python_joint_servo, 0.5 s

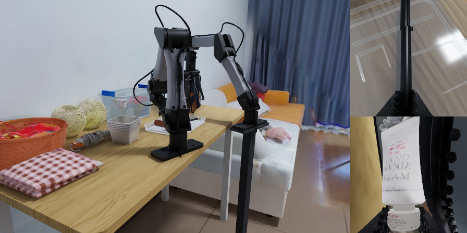R joints -4 126 125 -87 -1 59, 428 -250 140, 2 3 -100, -89 -46 -3, 26. L joints -22 95 38 -15 42 65, 223 15 20, -5 -71 -70, -100 8 -1, 11. Camera -598 780 349, 72 -64 -26, -67 -75 0
right.servo_j([-0.064, 2.207, 2.185, -1.525, -0.026, 1.025])
right.gripper.move(0.026)
left.servo_j([-0.381, 1.657, 0.671, -0.269, 0.734, 1.142])
left.gripper.move(0.011)

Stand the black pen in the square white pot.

right.servo_j([-0.067, 2.201, 2.173, -1.520, -0.031, 1.022])
right.gripper.move(0.041)
left.servo_j([-0.382, 1.601, 0.701, -0.410, 0.724, 1.145])
left.gripper.move(0.000)
